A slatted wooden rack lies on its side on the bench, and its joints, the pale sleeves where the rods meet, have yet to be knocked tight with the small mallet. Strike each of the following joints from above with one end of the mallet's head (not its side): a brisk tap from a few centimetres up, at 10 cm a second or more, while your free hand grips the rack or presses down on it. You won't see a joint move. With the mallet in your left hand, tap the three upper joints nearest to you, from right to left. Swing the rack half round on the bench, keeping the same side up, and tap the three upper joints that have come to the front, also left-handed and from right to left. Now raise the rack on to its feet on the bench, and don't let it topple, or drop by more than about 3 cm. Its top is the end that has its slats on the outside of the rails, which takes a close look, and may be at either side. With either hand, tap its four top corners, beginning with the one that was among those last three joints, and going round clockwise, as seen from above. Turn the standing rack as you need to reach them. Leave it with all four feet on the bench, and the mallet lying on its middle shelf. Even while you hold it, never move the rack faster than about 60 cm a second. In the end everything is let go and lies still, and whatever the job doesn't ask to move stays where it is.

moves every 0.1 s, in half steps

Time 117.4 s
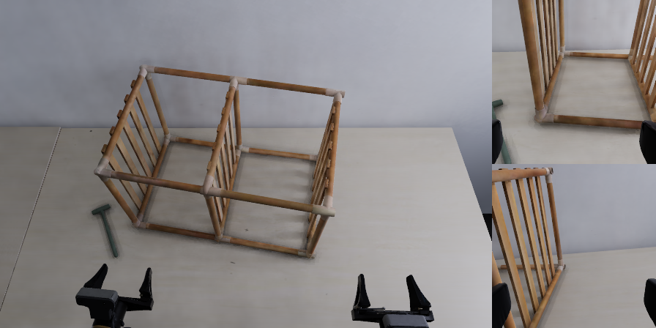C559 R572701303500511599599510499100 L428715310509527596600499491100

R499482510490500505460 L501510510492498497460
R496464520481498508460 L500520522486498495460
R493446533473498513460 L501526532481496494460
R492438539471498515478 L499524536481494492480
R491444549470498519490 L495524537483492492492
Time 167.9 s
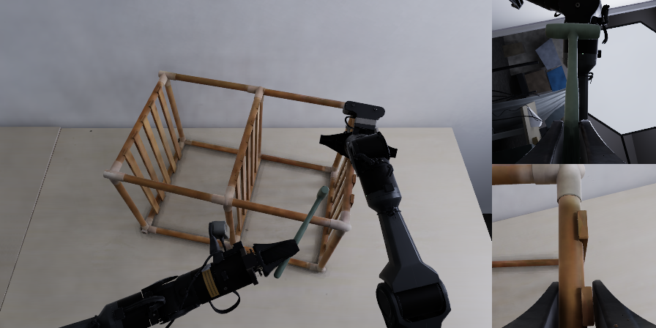C559 R562680377513581557596504472021 L524651299594489533496402480012

R476480502509500513490 L533528491494508497490
R476482502507500513490 L527524491496506496490
R476486502507500513490 L525520492496504496490
R474488502507500513490 L525520490496504496490
R474490500507500513490 L523520492496504498490
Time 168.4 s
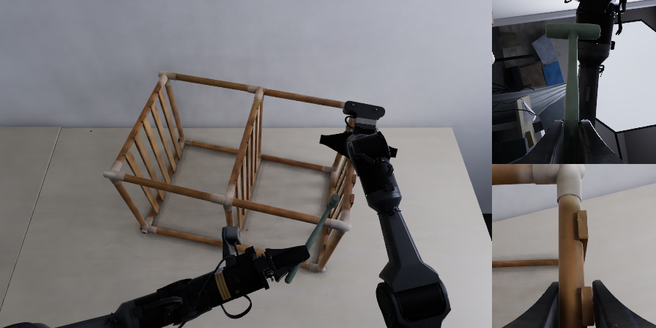C559 R562680377513582556596504472021 L528655297594488531493402484012

R476492502505500514490 L522518494496504498490
R474494502505500514490 L522518494
R474496500505500512490 L521518492496502498490
R474498500505500512490 L519518492496502498490
R474498500505500514490 L514514495
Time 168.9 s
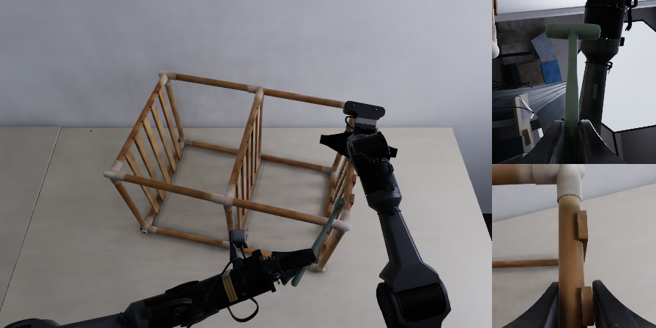C559 R562680377513581557596504472021 L531658297594488531491401487012

R474496500505500514490 L510510495
R474496500505500512490 L508506495
R474496500503500512490 L508506495
R474496500503500512490 L508506495
R476496500503500512490 L508506495
R476496500503500512490 L506504497
R478496500503502510490 L502502498
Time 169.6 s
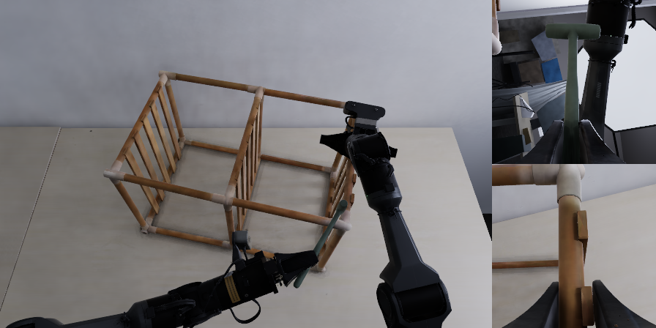C559 R562680377512581557596505472022 L532659296595488530491401487012

R480496500503502510490
R484498500503502508490
R490498499501502508490
R496498498501504506490
hold
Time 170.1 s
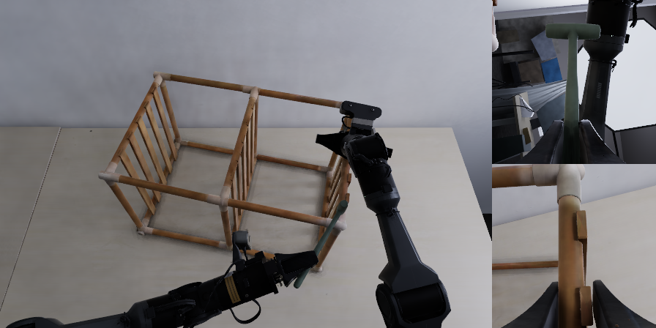C559 R559680377509581558596508474022 L532659296595488530491401487012

R504498498
R506498497
R508498497
R508498497
R508498499
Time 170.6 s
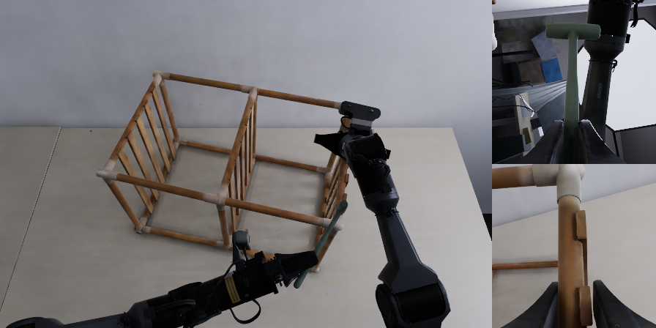C559 R558680377508581558596510473022 L532659296595488530491401487012

R510496499
R510496499
R510496499
R508496499 L504524502489500507490
R508496499 L506548503477500514490
R508498499 L511574505466500523490
R506498499 L513594509458498528490
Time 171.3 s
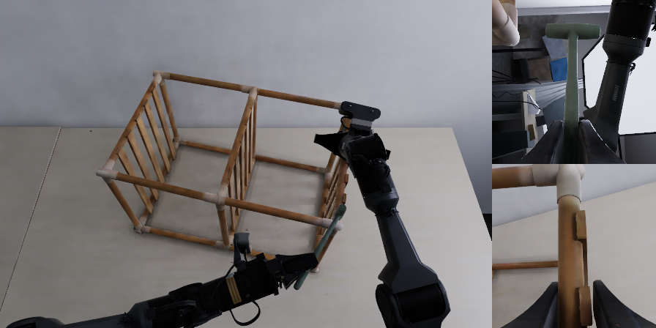C559 R558680377508581558596510472022 L533664296595497531498400496012

R506498499 L506544503481500514490
R504498500 L498486498506500495490
R504498500 L486452499521498486490
L474432500530494479490
L449444511523488484490
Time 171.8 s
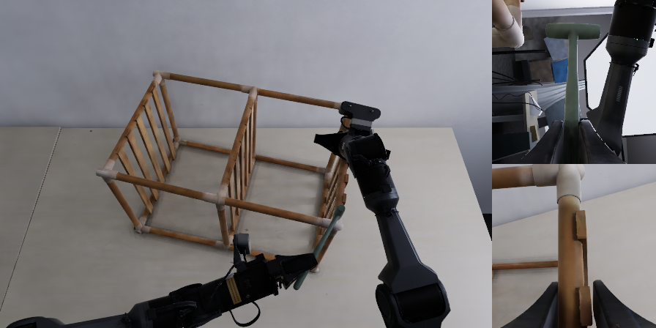C559 R558680377508581558596510472022 L531662296594493532495400491011

L430464521513482491490
L418488524502478498490
L414502528496476500490
L414508526494476503490
L414510526494476505490
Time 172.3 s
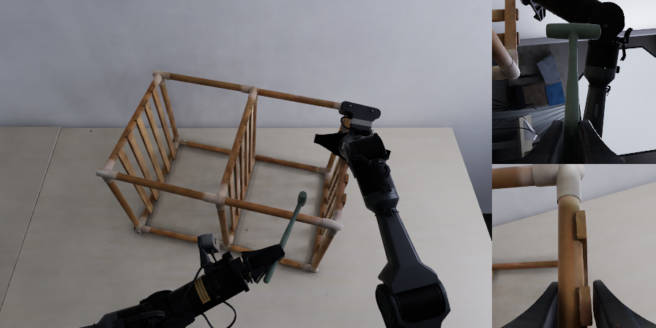C559 R558680377508581558596510472022 L518660300589489543493401488011

L414506524496478504490
L414500522498478502490
L415496520500478502490
L415494518502478502490
L415498518500480502490
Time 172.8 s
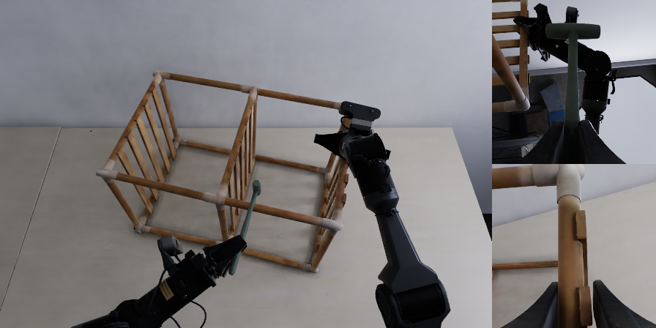C559 R558680377508581558596510472022 L499659305580489559495401487011

L417500518500482504490
L419504516499482506490
L421508513499484508490
L448508507499490506490
L478506500
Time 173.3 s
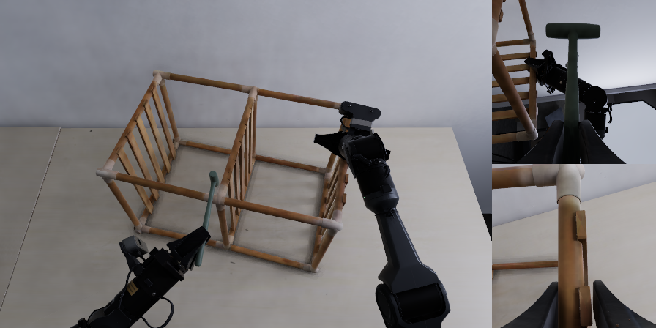C559 R558680377508581558596510472022 L484658309572490569498401487011

L497504494
L501502494
L504530498486504503490
L504558500474504504490
L504580502464504503490
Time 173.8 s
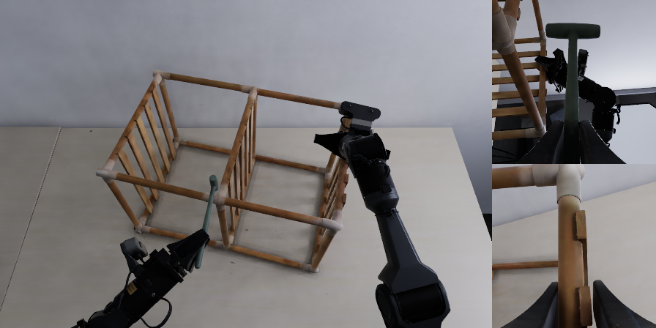C559 R558680377508581558596510472022 L484661309572494569500400492012

L505588506460502502490
L504530500486504501490
L501472492512504499490
L498450496524500500490
L490430501532494497490
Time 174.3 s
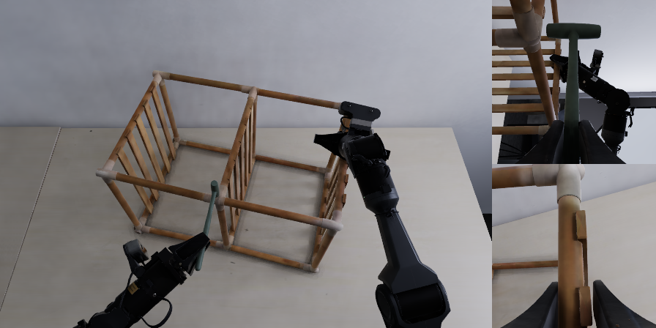C559 R558680377508581558596510472022 L483665309572498569501400496011

L470438521528482495490
L451454535521472492490
L438476544513466491490
L430490547509462493490
L428500545504460496490
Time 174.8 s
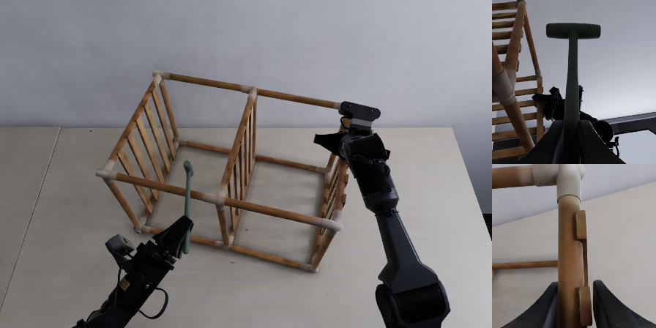C559 R558680377508581558596510472022 L476660316560489579501401485011

L426502543504460496490
L424502541502458498490
L421498540502458498490
L421492536502456500490
L419490534502454500490
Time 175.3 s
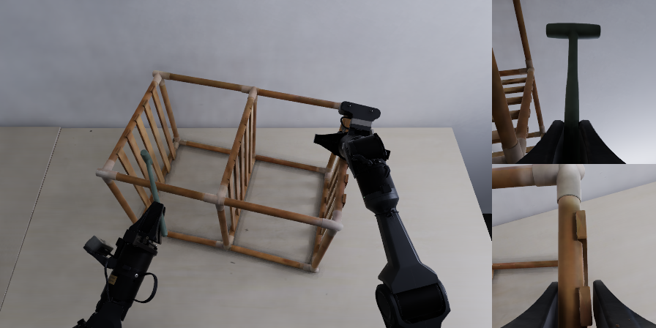C559 R558680377508581558596510472022 L460660326532486594504401484011

L444490523502468500490
L452490523500472500490
L458490522500474500490
L458490522498472502490
L469492517500480502490
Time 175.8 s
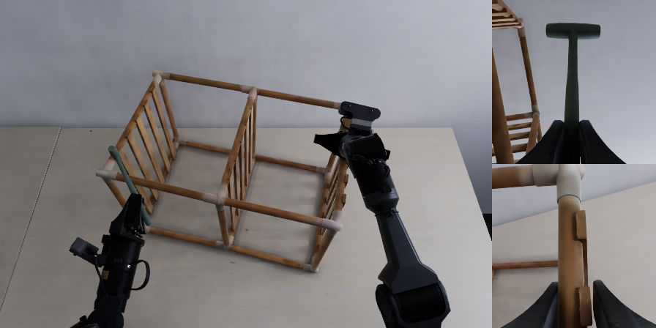C559 R558680377508581558596510472022 L450660330512487598507401486011

L475492514500484500490
L479492512500486500490
L479492512500486500490
L479492512500486500490
L483492510500488500490
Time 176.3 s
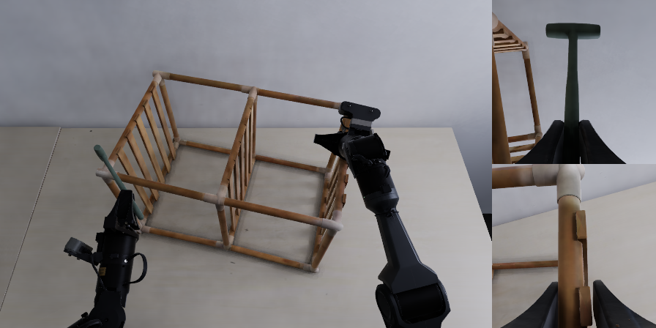C559 R558680377508581558596510472022 L446659332504487599508401487011

L483492510500488500490
L483492510500488502490
L487492509500490502490
L495494507500494502490
L499494506
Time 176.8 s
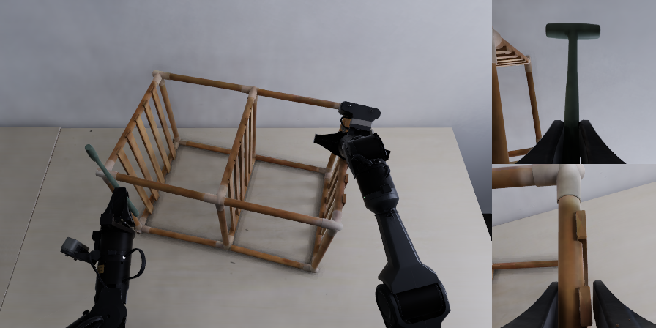C559 R558680377508581558596510472022 L443659334497488599509401488011

L500494504
L502494504
L502494504
L502496504
L502498502
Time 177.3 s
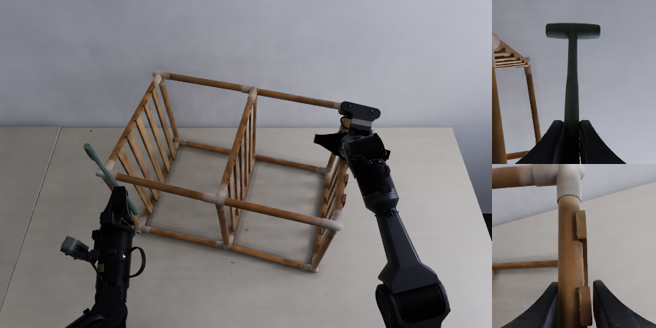C559 R558680377508581558596510472022 L442659334496488599510401488012

hold
hold
hold
L500524502491500491490
L497550506480500480490
L493576509469498471490
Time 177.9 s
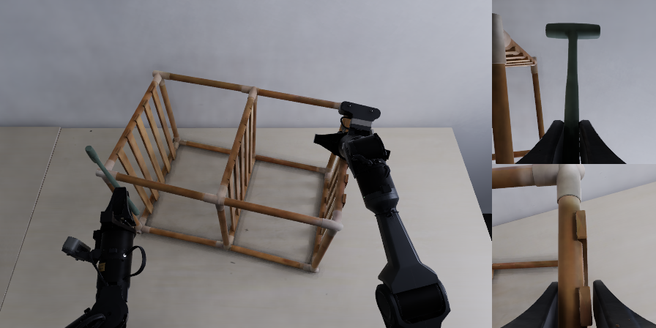C559 R558680377508581558596510472022 L442661335495493600505400493012

L493592511463498467490
L500542504485502487490
L508488495507504507490
L517450492522508518490
L523430490530512523490
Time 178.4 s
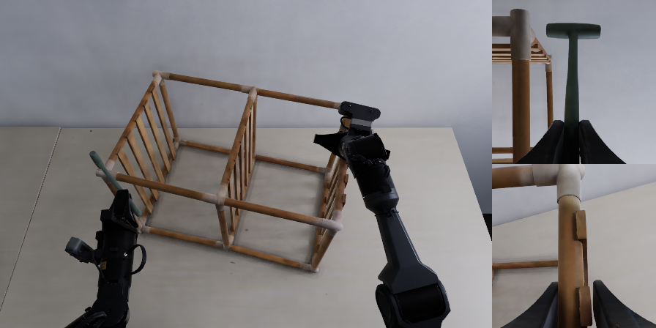C559 R558680377508581558596510473022 L443663335495496600502400496011

R516500500501500494490 L539428486528522515490
R532500501503498488490 L559430482521532508490
R556500499503498486490 L572440477514540501490
R578500499502496482490 L576444473510544497490
R594498499500494482490 L575446467508544497490
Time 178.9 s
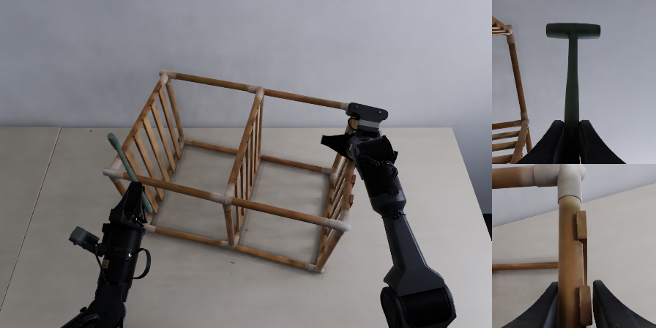C559 R564680377509580559596509473022 L454652333516485598504401484011

R600500499497494484490 L575446463508544497490
R602500496495494488490 L572446459508544497490
R598500493493492491490 L570446457508544497490
R594500491495492492490 L570444455508542497490
R590498492495492492490 L568444455508542497490
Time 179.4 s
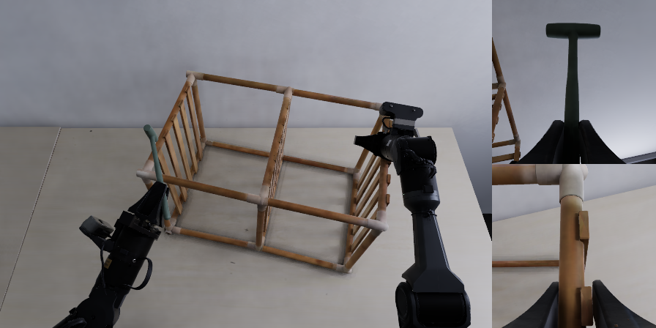C559 R581680377510581557597506475022 L467643326540481590498402480011

R588498492497492492490 L566442456508540497490
R586498492499492494490 L566444454508540497490
R586498496501492492490 L564444454506540497490
R586498498501492492490 L568450457504540500490
R584498500503492492490 L571454459502540500490
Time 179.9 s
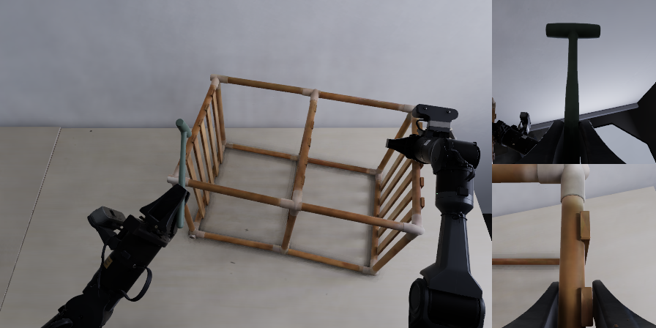C559 R600680374510581557597504477021 L480629316563474573490404475011

R584498500503492494490 L571454459500540500490
R586498500503492494490 L569454459500540500490
R587498502503492494490 L566454458500540500490
R586498500505492493490 L566454456500540500490
R584498500505490491490 L564454456498540500490
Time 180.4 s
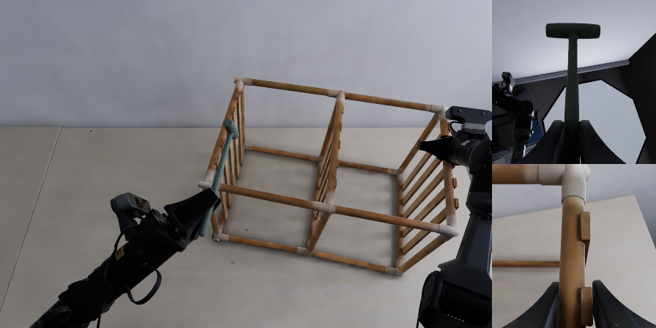C559 R617680373509580559598504480021 L493619308580474554485404476012

R584496500505490491490 L564452454500540500490
R584496500507490489490 L564452454498540500490
R584496498509490487490 L562454452500540500490
R584496498509490485490 L562454450498540500490
R588494500508490483490 L563456448498540502490
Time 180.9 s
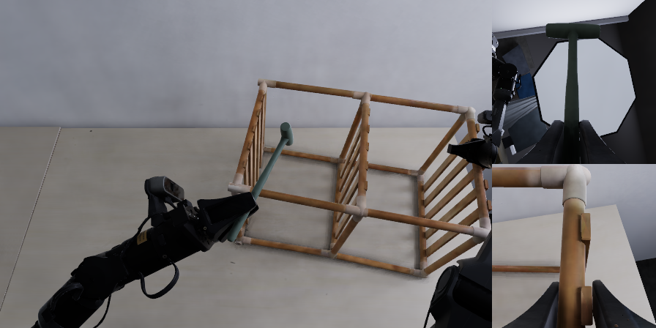C559 R633680372509577563598504482021 L506610301592475532481404480012

R590492500510488481490 L559452444498542502490
R564494500506490481490 L540470456498530500490
R538496500504490484490 L519488472498518500490
R516496502501492486523 L506498483498510500490
R511496505501490486523 L501496488498506498490
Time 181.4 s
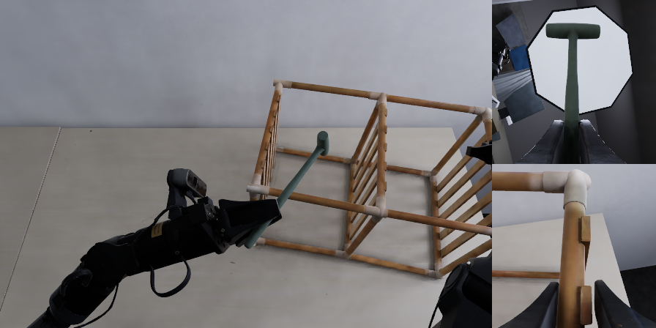C559 R642679372511573567598501482033 L512606296595477519480404482012

R509496505501490486519 L499494488498506498490
R500512502495492492500 L499494490
R496520502494492497500 L497494492
R494520503494496499500 L499496494
R494520503494496501500
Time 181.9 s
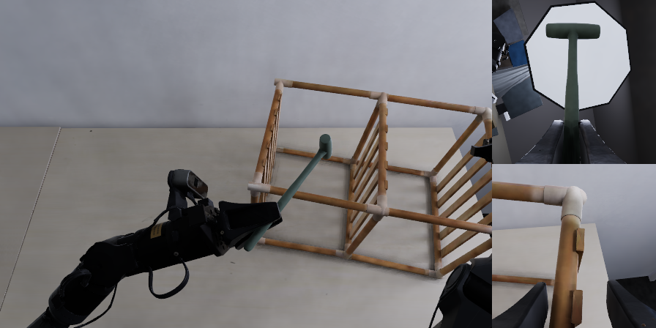C559 R644677372513572568599495485043 L512605294596476517479404483012

R492502481
R490484461
R477470452495500490500
R473452448498502478500
R472458456499502464500
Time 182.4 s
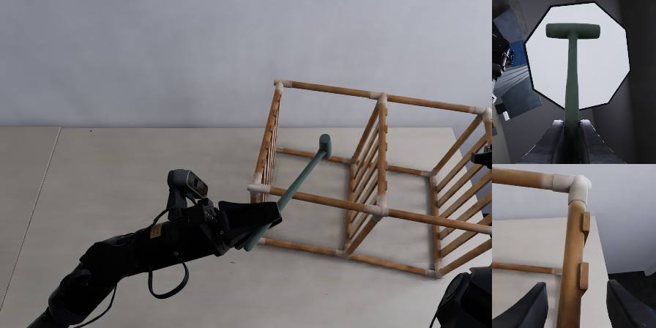C559 R640673365516573566599490486043 L512605294596476517479404484012

R477468470498502454500
R489488471495504450500
R503502466494508452500
R510504473495506464500
R508500473497504468500
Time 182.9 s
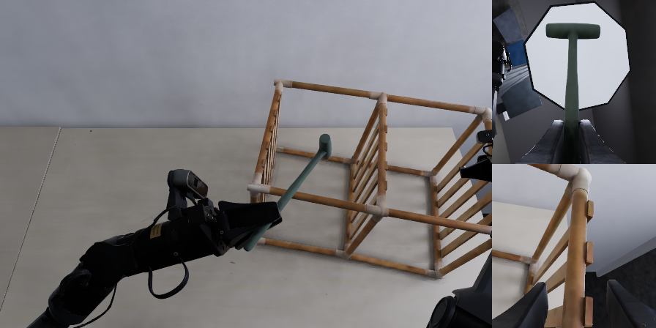C559 R638674359537568563592462487043 L512605294596476517479404484012

R504496474499504472500
R502494474500504474500
R500492478502502476500
R502496484502502478500
R507498485502502476500
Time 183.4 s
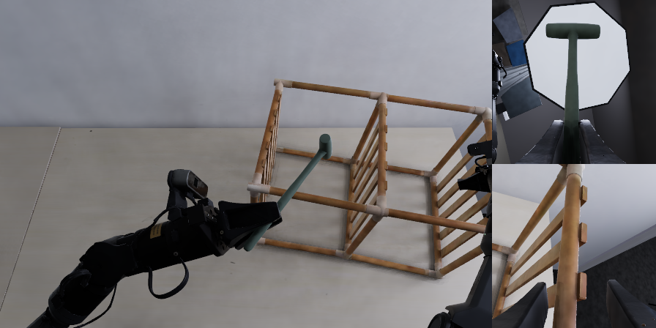C559 R639675355547563562585449487043 L512605294596476517479404484012

R507502489500500476500
R507500489500500480500
R505496493503500486500
R502492496503500492500
R500490498
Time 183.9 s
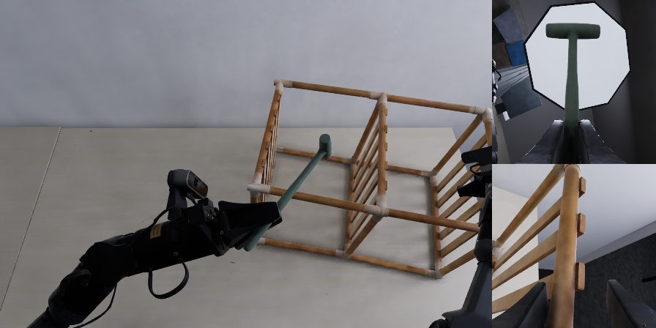C559 R641677353554558561579439488043 L512605294596476517479404484012

R500490498
R500492498
R500492498
R500492500
R500496500
hold
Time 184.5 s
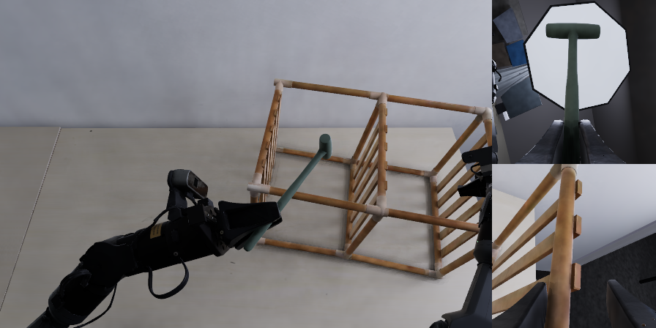C559 R641676353554557562578439487043 L512605294596476517479404484012

hold
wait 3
R499508510500508502500
R500514520500514502500
R511524533500514500500
R526534540498512500500
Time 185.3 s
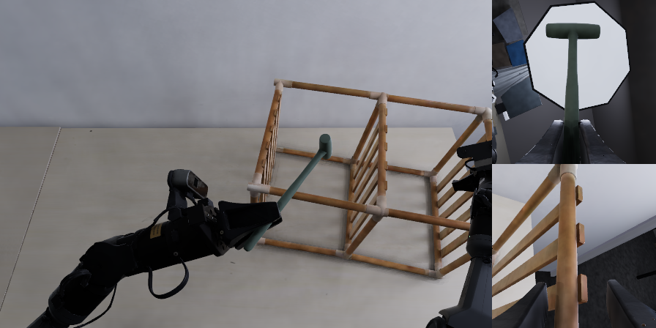C559 R640676356557555560577439483043 L512605294596476517479404484012

R525526530498508500486
R516512519500504500486
R509500509500502500493
R507498507
R505500506
